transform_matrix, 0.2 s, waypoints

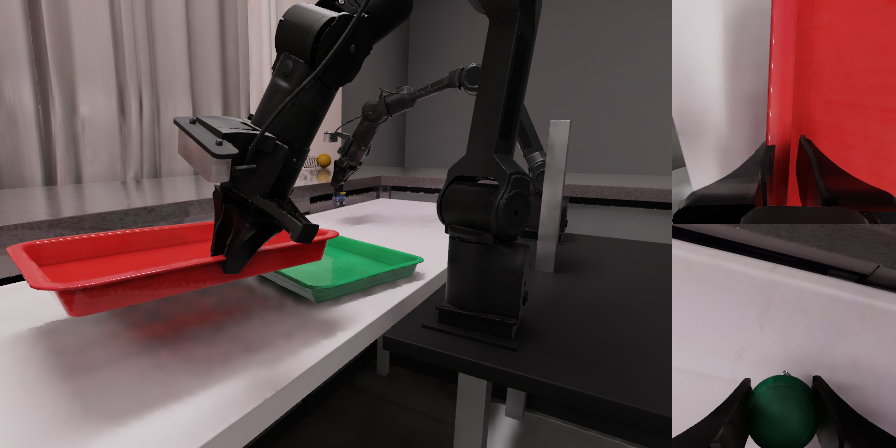R 508 -177 116, 48 11 -87, 25 -97 2, 36. L 183 523 113, 39 19 -90, 91 -20 36, 15. Camera -120 795 224, 53 -82 -19, -84 -55 1
right matrix: 0.838 0.249 0.485 0.508 0.226 -0.968 0.106 -0.177 0.496 0.021 -0.868 0.116; gripper: 0.036
left matrix: 0.114 0.913 0.392 0.183 0.962 -0.200 0.187 0.523 0.249 0.356 -0.901 0.113; gripper: 0.015

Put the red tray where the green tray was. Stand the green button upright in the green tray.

right matrix: 0.831 0.244 0.499 0.509 0.213 -0.970 0.119 -0.179 0.513 0.007 -0.858 0.129; gripper: 0.000
left matrix: 0.249 0.881 0.403 0.186 0.936 -0.326 0.132 0.498 0.248 0.344 -0.906 0.113; gripper: 0.000
